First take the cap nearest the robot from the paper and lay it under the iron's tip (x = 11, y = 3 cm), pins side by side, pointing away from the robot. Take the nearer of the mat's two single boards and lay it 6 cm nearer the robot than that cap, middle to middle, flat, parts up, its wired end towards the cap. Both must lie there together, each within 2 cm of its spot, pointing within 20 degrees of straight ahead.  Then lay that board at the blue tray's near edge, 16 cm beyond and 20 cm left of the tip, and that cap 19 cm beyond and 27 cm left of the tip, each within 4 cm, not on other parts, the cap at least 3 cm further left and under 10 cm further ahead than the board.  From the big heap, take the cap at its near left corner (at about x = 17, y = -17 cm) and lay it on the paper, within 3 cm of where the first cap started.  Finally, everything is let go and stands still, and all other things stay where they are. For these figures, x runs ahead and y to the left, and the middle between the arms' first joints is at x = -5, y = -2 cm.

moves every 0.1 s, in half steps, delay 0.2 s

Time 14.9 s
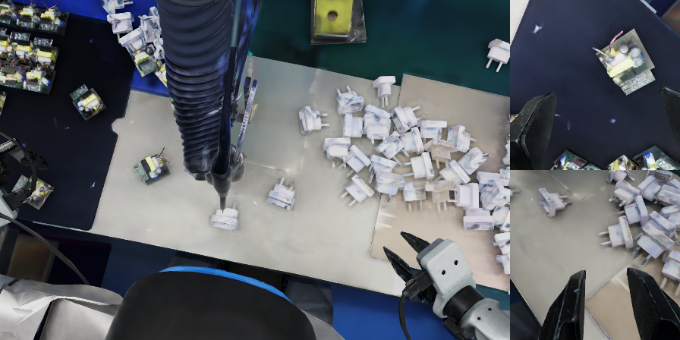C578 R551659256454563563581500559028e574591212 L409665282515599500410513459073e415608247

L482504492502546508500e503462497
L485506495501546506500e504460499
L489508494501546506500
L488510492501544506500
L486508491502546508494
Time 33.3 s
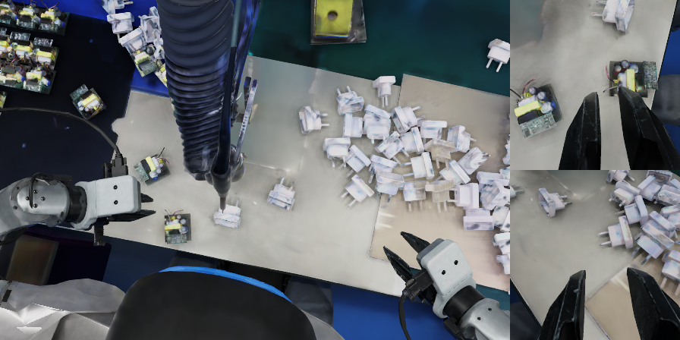C578 R551659256454563563581500558028e574591212 L460666267568573507512498401010e417593244

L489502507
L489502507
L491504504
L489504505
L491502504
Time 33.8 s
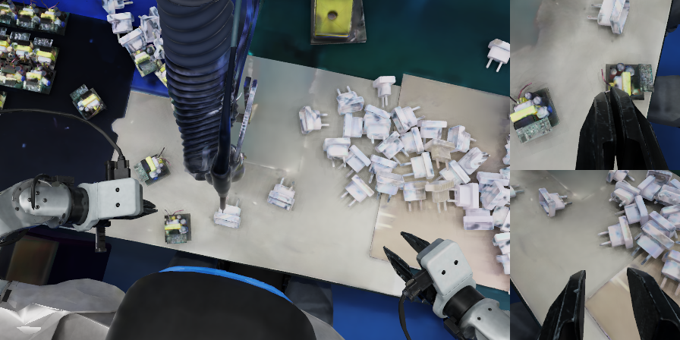C578 R551659256454563563581500558028e574591212 L459666267568573507511498401000e417593244

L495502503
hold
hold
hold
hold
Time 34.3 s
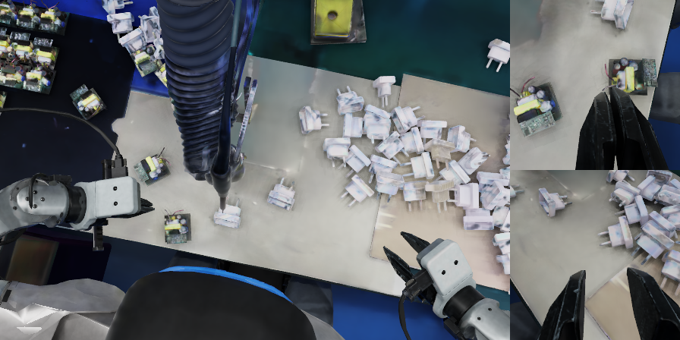C578 R551659256454563563581500558028e574591212 L458667268567574508512499401000e417593244

L503502497500500500514
L505506493500500500509
L509510486500500502522
L513516477500502502517
L515516474498504502528
L513516477498504502520
L510512479498502502510
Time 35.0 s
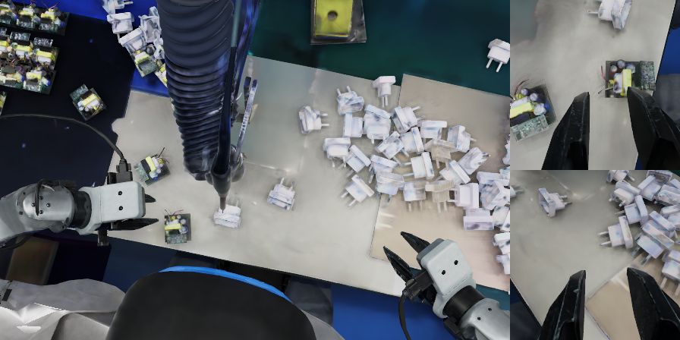C578 R551659256454563563581500558028e574591212 L460668266566574508513499401030e417593244

L507508484
L507508484500502502519
L509510484500502502519
L510510479500504502510
L508510482
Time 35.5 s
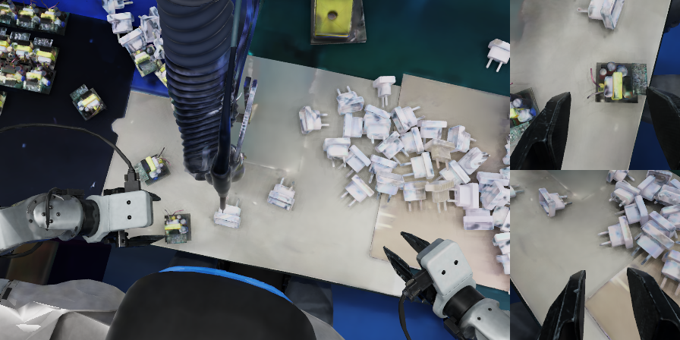C578 R551659256454563563581500558028e574591212 L461670264565575508513500401057e417595244

L507506486
L504504489
L502502491
L502502491
L503500493
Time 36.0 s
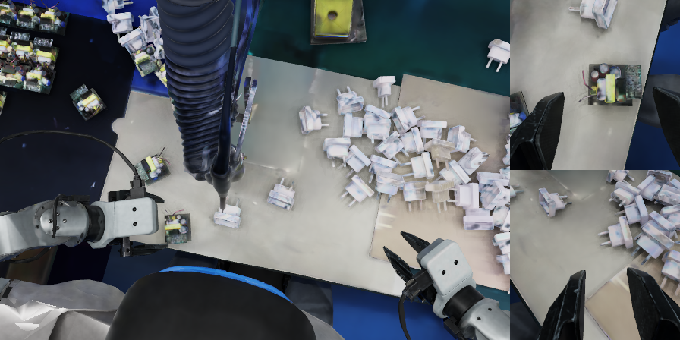C578 R551659256454563563581500558028e574591212 L462671262565576508512501401063e417595245

L503500493
L503500493
L501500496
hold
hold
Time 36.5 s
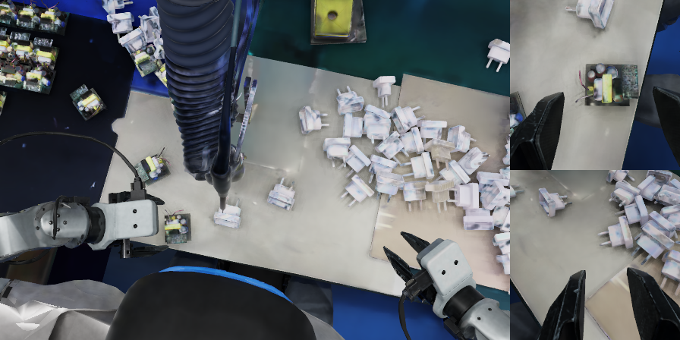C578 R551659256454563563581500558028e574591212 L462672261565576508511500401063e416596245

hold
L506504499
L510510498
L516520497498500498500
L520530498
L523536501
L520538506
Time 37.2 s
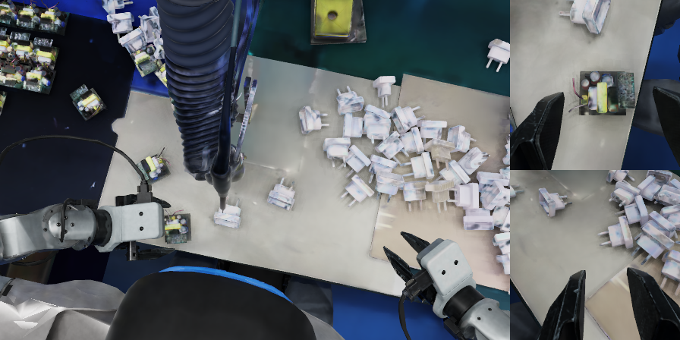C578 R551659256454563563581500558028e574591212 L466674260567574506511499401063e416599245

L510524508
L500512508
L495504507502500502492
L499502504502502500492
L501500504502502500484
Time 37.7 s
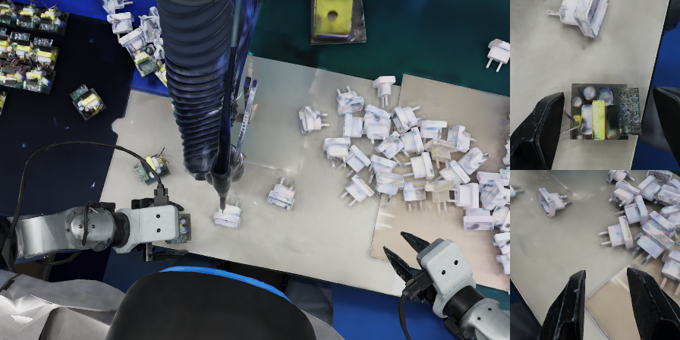C578 R551659256454563563581500558028e574591212 L469679260566575506511498401061e416606247

L501498504502500500484
L501498504502500500484
L500500502502500500484
L500500500500500500492
L500500500500500500492
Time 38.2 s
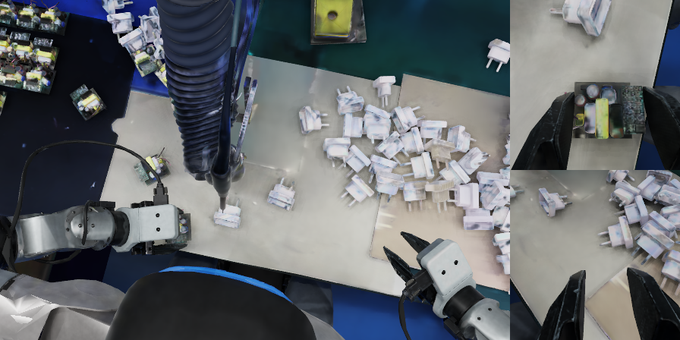C578 R551659256454563563581500558028e574591212 L469679260566575506511499401047e416606247

L496488501500500500492
L493476504
L487452505
L485434507
L491452504
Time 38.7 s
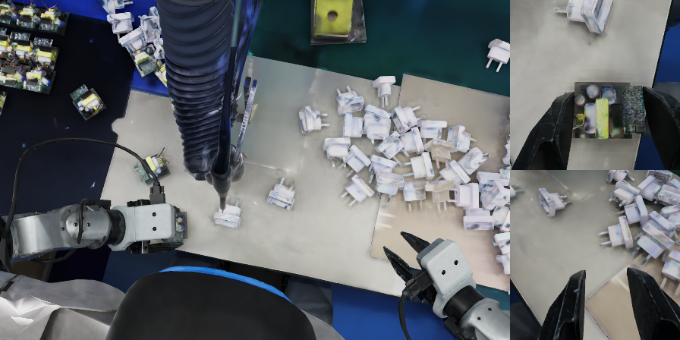C578 R551659256454563563581500558028e574591212 L467677261565576507510500401047e416603247

L504476501
L506494499
hold
hold
hold
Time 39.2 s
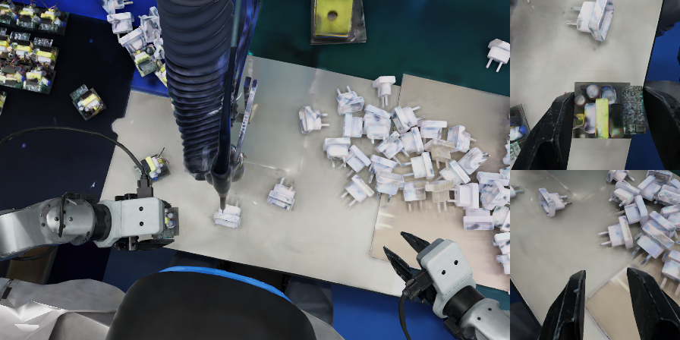C578 R551659256454563563581500558028e574591212 L465670262566575506510500401047e417595245

hold
L489496515500492500490
L476492530500486500490
L462488551500478500490
L457486565500474498490
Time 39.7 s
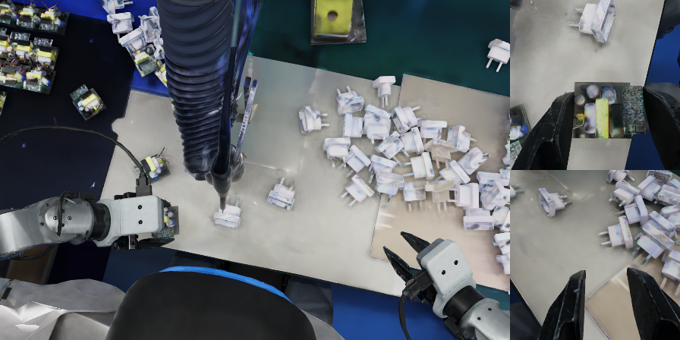C578 R551659256454563563581500558028e574591212 L465669263566575508513499401047e417595245

L459486566500474498490
L465490573500472500490
L469496581500470500490
L470502587500468502490
L478502558500478502490
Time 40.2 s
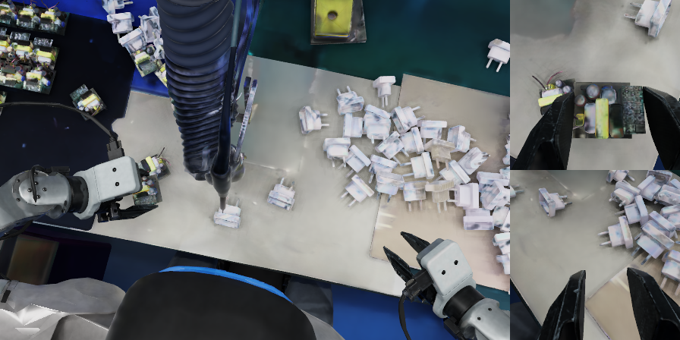C578 R551659256454563563581500558028e574591212 L458667276565574519530498405047e417594244

L479502560500478502490
L479504570500476500490
L477504589500470502490
L480502566500476502490
L480504566500478502490
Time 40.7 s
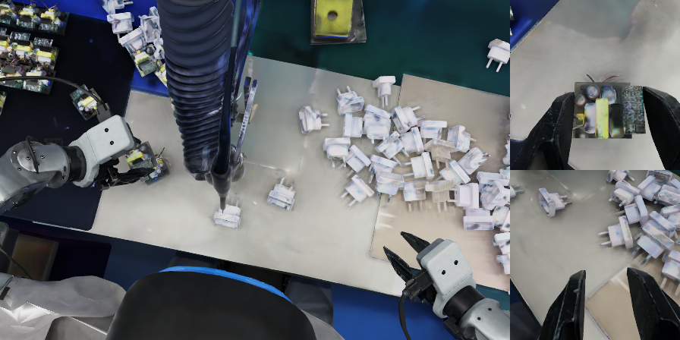C578 R551659256454563563581500558028e574591212 L455668289561573529547497412047e416599247

L480506574502476502490
L480506584502474502490
L479502560503480503490
L486510548503486503490
L493516541502492502490
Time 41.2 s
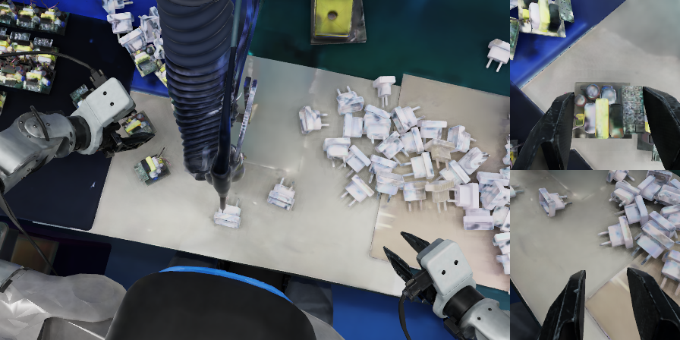C578 R551659256454563563581500558028e574591212 L453670302556574538560496420047e417606252

L497518542504494501490
L492514537505494503490
L492506526505496503490
L492506520
L496506517
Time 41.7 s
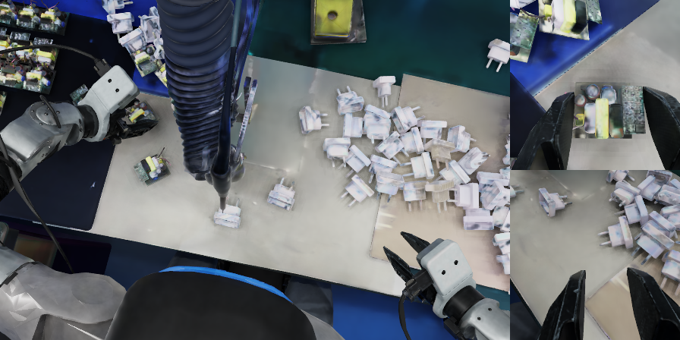C578 R551659256454563563581500558028e574591212 L453675308554574540564495424047e419612256

L498506519
L498506519
L498506519
L498504519
L498498517
